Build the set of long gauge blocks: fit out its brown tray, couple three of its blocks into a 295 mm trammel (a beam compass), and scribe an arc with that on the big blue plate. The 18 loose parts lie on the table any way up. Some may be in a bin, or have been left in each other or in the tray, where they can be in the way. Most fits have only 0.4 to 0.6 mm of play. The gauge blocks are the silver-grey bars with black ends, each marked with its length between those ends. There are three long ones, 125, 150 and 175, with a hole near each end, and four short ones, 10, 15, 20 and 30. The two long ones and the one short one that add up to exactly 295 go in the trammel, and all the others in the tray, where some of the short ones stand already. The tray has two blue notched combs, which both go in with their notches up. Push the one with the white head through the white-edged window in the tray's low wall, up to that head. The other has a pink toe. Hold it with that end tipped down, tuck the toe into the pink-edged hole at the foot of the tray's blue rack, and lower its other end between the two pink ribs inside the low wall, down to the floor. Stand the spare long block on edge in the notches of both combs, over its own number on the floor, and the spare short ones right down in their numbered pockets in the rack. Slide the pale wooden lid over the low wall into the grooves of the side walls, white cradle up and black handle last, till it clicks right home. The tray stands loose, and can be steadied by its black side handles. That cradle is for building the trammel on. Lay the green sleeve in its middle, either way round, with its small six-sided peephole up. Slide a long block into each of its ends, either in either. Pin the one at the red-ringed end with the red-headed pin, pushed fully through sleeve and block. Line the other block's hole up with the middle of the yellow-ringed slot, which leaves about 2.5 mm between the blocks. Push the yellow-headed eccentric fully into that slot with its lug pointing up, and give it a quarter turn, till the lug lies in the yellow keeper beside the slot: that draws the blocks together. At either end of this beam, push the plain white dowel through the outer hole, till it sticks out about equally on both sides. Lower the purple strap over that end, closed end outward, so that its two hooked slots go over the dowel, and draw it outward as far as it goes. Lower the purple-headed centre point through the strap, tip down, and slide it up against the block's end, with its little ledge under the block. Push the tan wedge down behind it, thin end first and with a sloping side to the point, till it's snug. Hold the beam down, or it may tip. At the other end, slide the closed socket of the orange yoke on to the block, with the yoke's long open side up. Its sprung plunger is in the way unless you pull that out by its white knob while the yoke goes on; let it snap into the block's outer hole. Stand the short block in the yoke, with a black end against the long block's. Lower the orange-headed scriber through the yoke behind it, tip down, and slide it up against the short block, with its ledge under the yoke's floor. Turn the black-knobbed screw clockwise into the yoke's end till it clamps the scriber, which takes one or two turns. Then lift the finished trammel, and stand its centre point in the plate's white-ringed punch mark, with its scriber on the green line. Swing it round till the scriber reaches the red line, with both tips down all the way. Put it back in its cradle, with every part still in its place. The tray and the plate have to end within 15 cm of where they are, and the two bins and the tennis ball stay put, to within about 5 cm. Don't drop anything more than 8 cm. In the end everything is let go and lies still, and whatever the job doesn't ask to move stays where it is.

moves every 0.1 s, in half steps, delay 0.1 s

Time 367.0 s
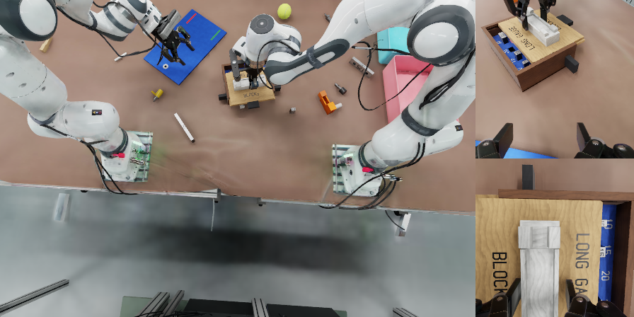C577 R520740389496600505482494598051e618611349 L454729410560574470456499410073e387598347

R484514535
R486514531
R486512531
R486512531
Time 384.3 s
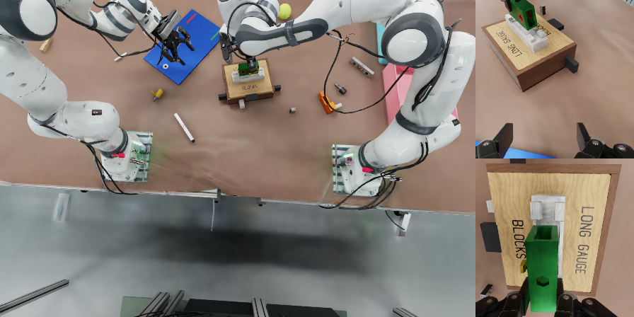C577 R524726397528596496481510598028e607618351 L454729410561574470456499410073e387598347

R502506498
R502502496
R502498496
R502496496
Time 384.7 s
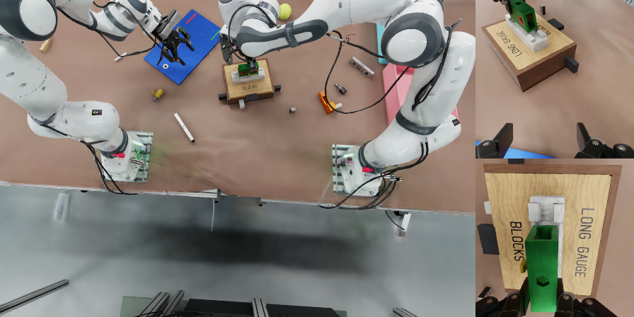C577 R524728397527596496481509598028e607618351 L454729410561574470456499410073e387598347

R502496498
R502496498
R502496498
R502496498
R502496496
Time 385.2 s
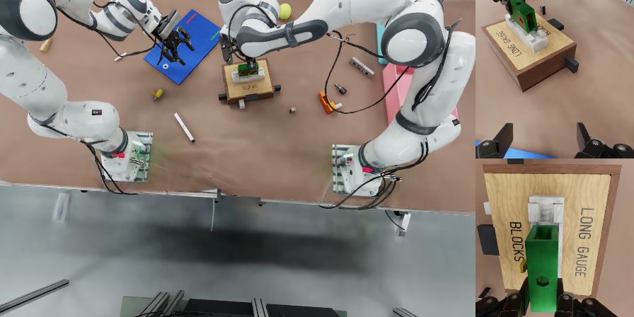C577 R524728397527596496481509598028e608618351 L454729410561574470456499410073e387598347

R502496496
R502496496
R502496498
hold
hold
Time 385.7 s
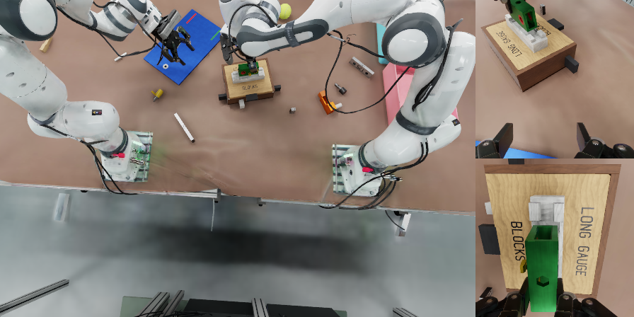C577 R524727397527596496482509598028e608618351 L454729410561574470456499410073e387598347

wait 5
R498504500
R496506500498500502490
R498506500
R498506500
R498504502
